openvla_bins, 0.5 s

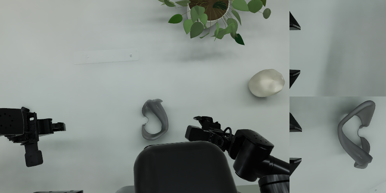R 201 115 1082, -37 -18 91, 25 -97 -9, 46. L -349 129 1082, 27 14 95, -95 21 23, 68. Camera 1186, 0 -16 -99

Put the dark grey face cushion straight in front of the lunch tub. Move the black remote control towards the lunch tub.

102 127 119 134 130 71 107 70 123 132 146 118 171 164
